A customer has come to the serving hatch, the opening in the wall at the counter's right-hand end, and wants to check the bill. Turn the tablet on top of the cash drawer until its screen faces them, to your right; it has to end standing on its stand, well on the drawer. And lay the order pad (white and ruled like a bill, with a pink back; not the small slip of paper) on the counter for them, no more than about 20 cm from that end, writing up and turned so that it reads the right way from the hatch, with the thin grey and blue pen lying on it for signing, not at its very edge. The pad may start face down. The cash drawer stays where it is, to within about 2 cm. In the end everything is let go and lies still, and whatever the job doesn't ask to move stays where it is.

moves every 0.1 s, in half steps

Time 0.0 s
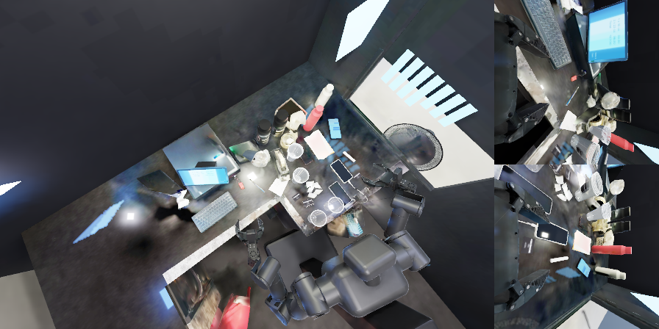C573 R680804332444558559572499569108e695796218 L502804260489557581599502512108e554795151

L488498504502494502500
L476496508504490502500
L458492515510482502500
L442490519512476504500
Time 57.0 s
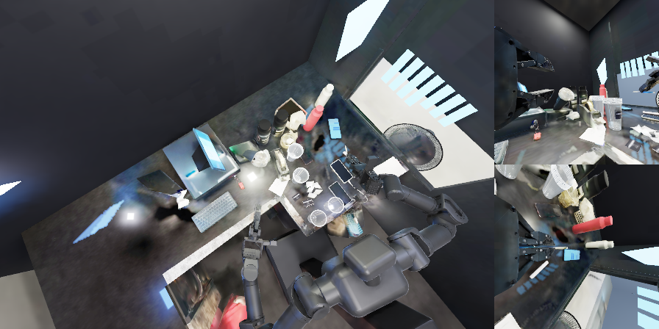C573 R654787348490558581599501511006e732749254 L516776274514485598495599516050e522764131

R642542480496532496494e524546398
R646544478494534500494
R644536480496536500494
R644534482498536500494
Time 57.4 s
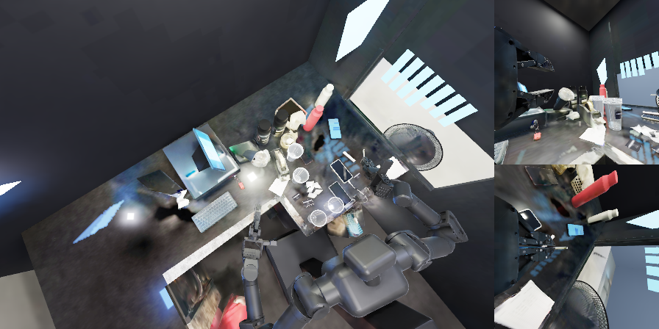C573 R682794345510560580599501488006e735757235 L516776274514485598495599516050e522764131

R642534482498534500494
R642534480496534500494
R642532480496534500494
R634538482498532498494
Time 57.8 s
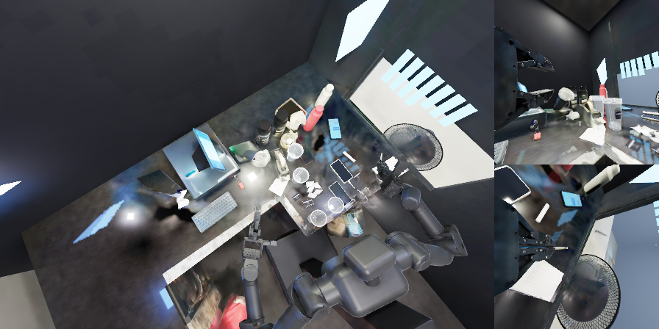C573 R710800341528561574594500465007e734762222 L516776274514485598495599516050e522764131

R628546482498532498494e485526458
R608562482498528500494e481530468
R590572485498524502494
R566578485498518502494
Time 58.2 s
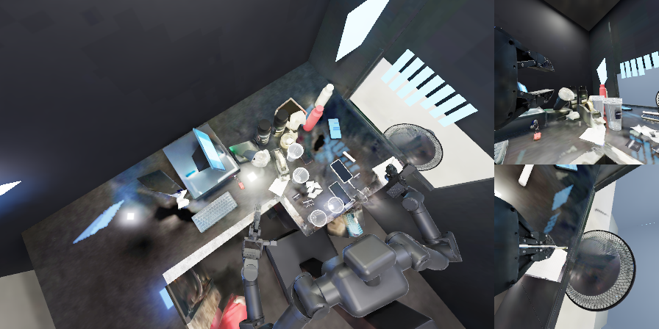C573 R731812338541561568586500449007e732766216 L516776274514485598495599516050e522764131

R554574485498516500494
R536556489498512500494
R522538494500508502494
R510516498
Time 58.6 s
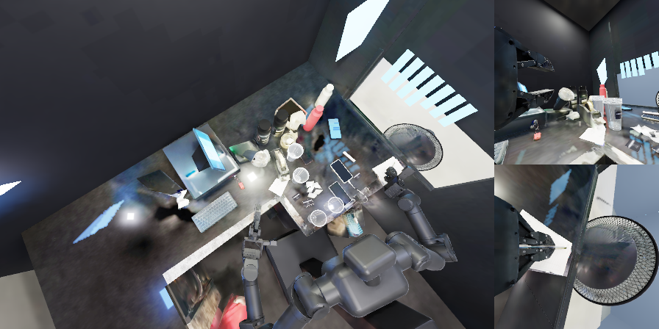C573 R737822337545562564582500442007e729769215 L516776274514485598495599516050e522764131

R504506498
hold
hold
R500506500
R498510500
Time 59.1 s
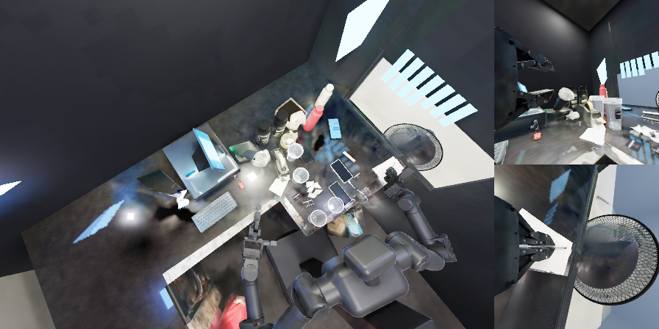C573 R738823337546562564582500442007e729770215 L516776274514485598495599516050e522764131

R496512500
R496510502
R496510502
R496512500
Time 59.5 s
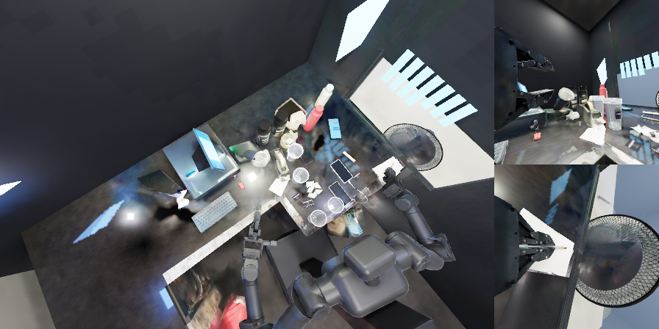C573 R737825337546562564582500442007e728770215 L516776274514485598495599516050e522764131

R496508500
R498504500500500500518
R498504498498500500518
R500504498498500500516
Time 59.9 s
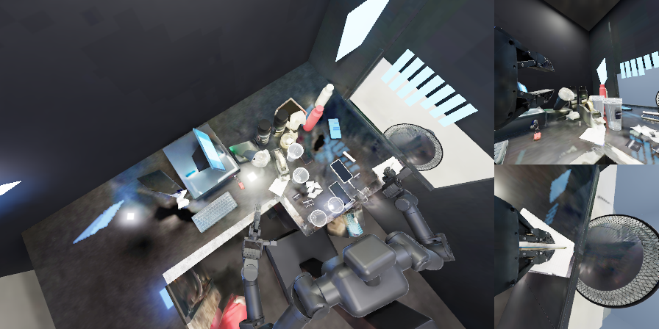C573 R737826337546562564581500442019e728771215 L516776274514485598495599516050e522764131

R498502498498498500506
hold
hold
hold
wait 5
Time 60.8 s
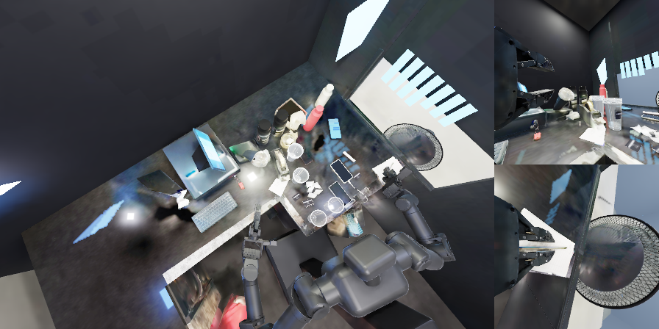C573 R737826337545562564582499443023e729770215 L516776274514485598495599516050e522764131

R486460482500500500513
R475418466500500500513
R473392458504500498524
R471394452504502498518
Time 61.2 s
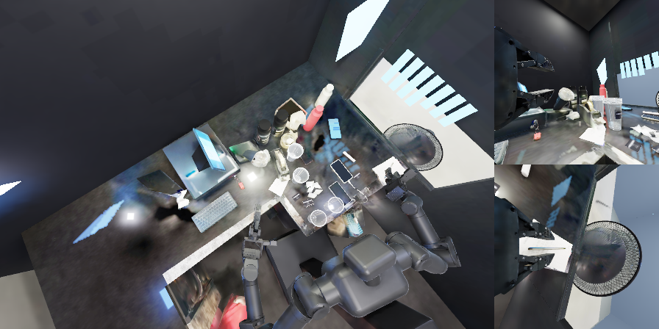C573 R731811329545563564582499443042e730767211 L516776274514485598495599516050e522764131

R484436470502502500512e496496476
R498474494
R504494500
R504496502
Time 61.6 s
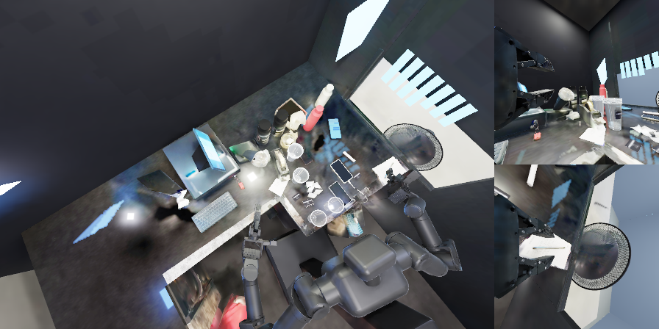C573 R730806327545562564582499443049e730766208 L516776274514485598495599516050e522764131

R504496502
R504496502
R504496502
R504496502
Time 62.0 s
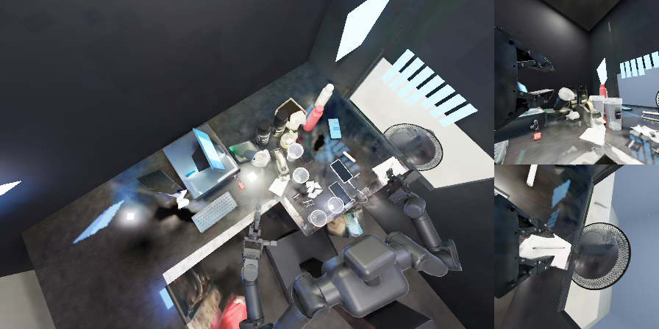C573 R730806327545562564582499443049e730766208 L516776274514485598495599516050e522764131

R502496502
hold
hold
hold
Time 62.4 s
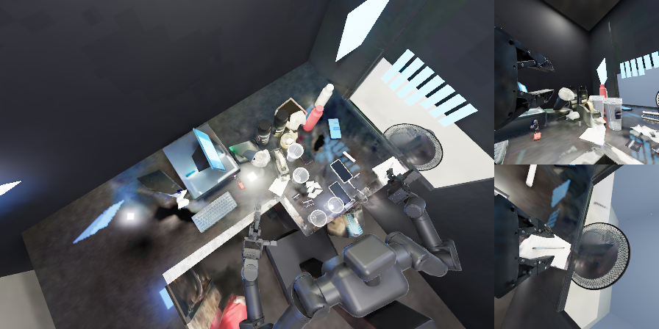C573 R730806327545562564582500443049e730766208 L516776274514485598495599516050e522764131

hold
hold
hold
hold
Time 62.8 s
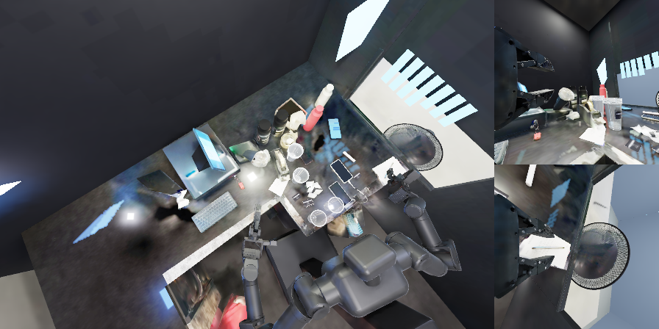C573 R730805327545562564582500442049e730767208 L516776274514485598495599516050e522764131

done
